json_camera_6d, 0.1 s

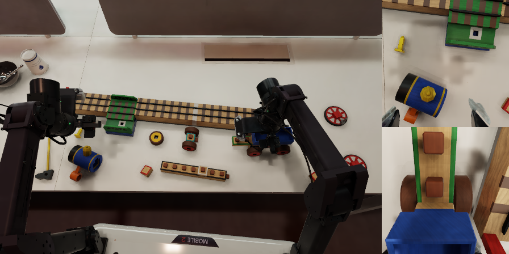R 236 30 850, 1 43 90, -5 -90 43, 52. L -323 5 752, 0 10 99, 100 1 0, 63. Camera 878, 0 -44 -90
{"right": {"position": [0.236, 0.030, 0.850], "rotation": [-0.999, 0.045, -0.012, -0.046, -0.903, 0.427], "gripper": 0.052}, "left": {"position": [-0.323, 0.005, 0.752], "rotation": [0.008, -0.995, 0.100, 1.000, 0.008, -0.003], "gripper": 0.063}}

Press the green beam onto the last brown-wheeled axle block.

{"right": {"position": [0.236, 0.033, 0.857], "rotation": [-0.999, 0.047, -0.012, -0.048, -0.902, 0.429], "gripper": 0.011}, "left": {"position": [-0.323, 0.005, 0.752], "rotation": [0.008, -0.995, 0.100, 1.000, 0.008, -0.002], "gripper": 0.064}}
